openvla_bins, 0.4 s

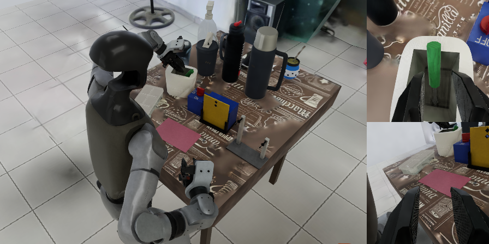R 15 113 895, -21 -66 72, 95 5 32, 27. L -2 -215 1240, 69 54 49, -18 77 -61, 26. Camera 864, 0 -70 -71

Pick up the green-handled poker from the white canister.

128 128 128 128 128 128 88 124 128 132 120 132 122 83
